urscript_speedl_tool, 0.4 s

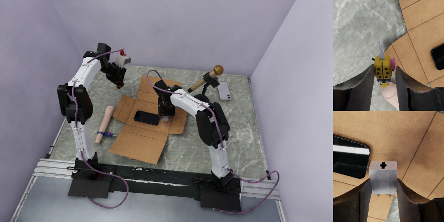R 13 866 501, -8 96 27, 100 6 5, 36. L -246 785 670, 40 86 32, 75 -11 -65, 30. Camera 924, 2 85 53, 100 -2 0

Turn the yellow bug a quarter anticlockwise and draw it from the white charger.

speedl(in_tool([-0.013, 0.002, 0.042, -0.05, -0.03, 0.00]), a=5) # right
rq_move(255) # right
speedl(in_tool([-0.091, -0.064, 0.083, 0.04, -0.33, 0.24]), a=5) # left
rq_move(255) # left
